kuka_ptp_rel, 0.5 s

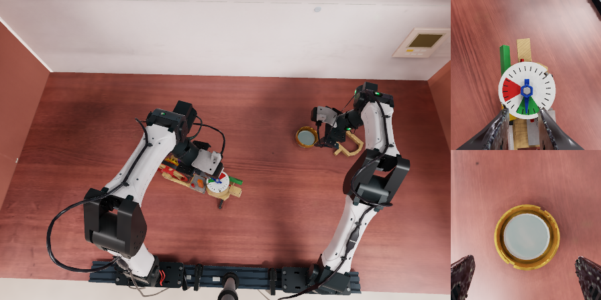R joints -16 141 125 -76 -29 -96, 475 -289 76, 9 49 -87, 99 -16 1, 90. L joints -15 105 88 -79 33 102, 285 78 170, -23 -50 -83, -90 43 -2, 25. Camera 47 17 934, 38 2 -93, 4 -100 -1

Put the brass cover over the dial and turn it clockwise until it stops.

R: PTP_REL {A1 0.24, A2 -0.02, A3 -2.82, A4 3.10, A5 -0.54, A6 1.13}
R: GRIP(90.8)
L: PTP_REL {A1 0.01, A2 0.00, A3 0.00, A4 0.00, A5 0.19, A6 0.00}
L: GRIP(24.3)
